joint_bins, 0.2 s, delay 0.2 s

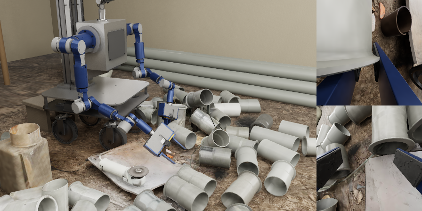R joints -92 93 107 -82 32 37 0, 581 -315 156, 76 13 -63, -34 -75 -57, 86. L joints -96 -94 129 -78 -25 63 -11, 384 69 94, 6 -53 -85, -38 -80 47, 14. Camera 999 -1733 967, -33 88 -34, 94 35 0

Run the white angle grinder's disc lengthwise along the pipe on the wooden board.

128 128 128 128 128 128 128 255 115 116 128 138 123 135 122 0
